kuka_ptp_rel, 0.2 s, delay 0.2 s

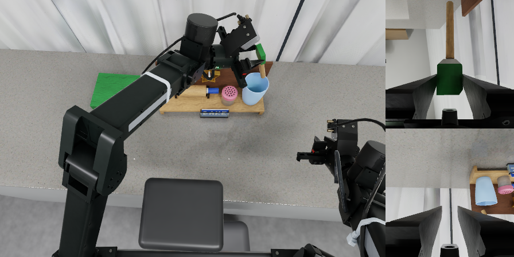R joints -26 68 22 5 -21 -15, 301 -337 204, 77 -3 -64, 3 100 -1, 24. L joints -31 133 109 0 38 22, 496 -163 305, 30 -90 -32, 95 29 8, 40. Camera 90 -10 814, 37 2 -93, 0 -100 -2

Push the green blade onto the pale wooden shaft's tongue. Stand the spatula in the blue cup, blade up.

R: GRIP(23.8)
L: PTP_REL {A1 0.04, A2 1.74, A3 -2.77, A4 4.51, A5 0.09, A6 0.01}
L: GRIP(25.5)
